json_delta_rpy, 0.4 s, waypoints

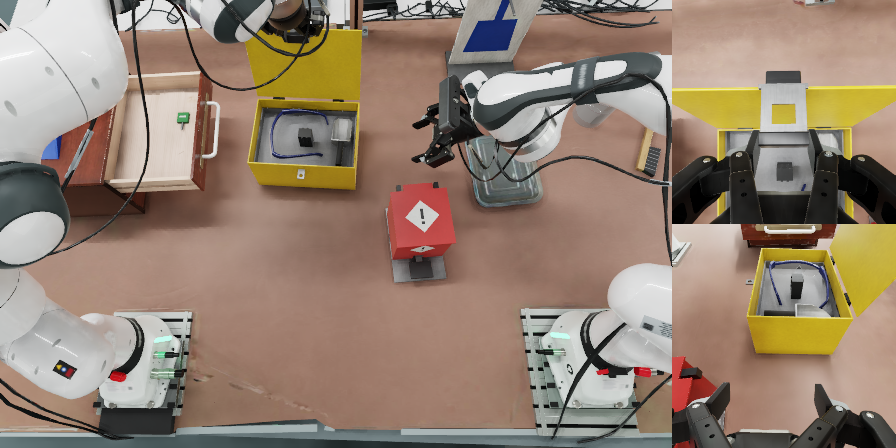R 455 -149 171, 7 70 -71, 99 -10 0, 88. L 615 113 361, 37 -3 -93, -10 -99 0, 45. Camera -39 5 1038, 32 4 -95, -1 -100 -5

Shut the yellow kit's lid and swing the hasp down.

{"right": {"position": {"x": 0.0, "y": 0.0, "z": -0.1}, "grip": 0.99}, "left": {"position": {"x": -54.6, "y": 4.9, "z": 2.6}, "rotation": {"roll": -0.2, "pitch": 0.1, "yaw": 0.2}, "grip": 0.05}}
